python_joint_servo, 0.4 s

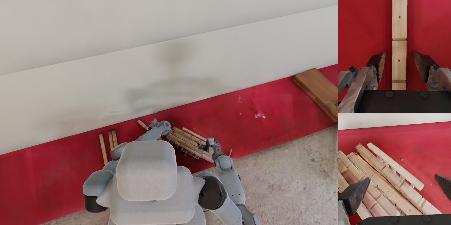R joints -96 54 38 105 27 -20 -14, 404 -336 185, 75 21 -62, 27 -96 0, 101. L joints 24 -92 34 -45 -107 -9 -72, 524 31 36, 24 26 -93, 73 -68 0, 45. Camera -93 -44 1509, 48 -3 -88, -3 -100 2
right.servo_j([-1.672, 0.943, 0.660, 1.840, 0.468, -0.351, -0.237])
right.gripper.move(0.101)
left.servo_j([0.411, -1.597, 0.598, -0.789, -1.859, -0.163, -1.250])
left.gripper.move(0.045)

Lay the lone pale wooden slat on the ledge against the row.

left.servo_j([0.350, -1.595, 0.783, -0.730, -2.022, -0.232, -1.185])
left.gripper.move(0.000)
